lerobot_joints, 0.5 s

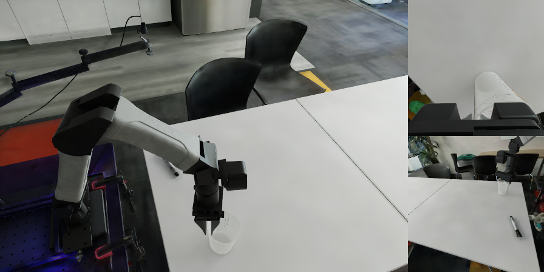R joints -18 113 75 -47 4 -83, 332 -167 98, 6 -9 -99, 90 -43 9, 14. Camera 211 -426 773, 25 64 -73, 94 -34 2
{"j1.pos": -18.2, "j2.pos": 113.2, "j3.pos": 75.1, "j4.pos": -47.3, "j5.pos": 3.7, "j6.pos": -82.7, "grip.pos": 18}

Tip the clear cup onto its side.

{"j1.pos": -18.2, "j2.pos": 113.1, "j3.pos": 74.4, "j4.pos": -46.8, "j5.pos": 3.6, "j6.pos": -83.5, "grip.pos": 0}
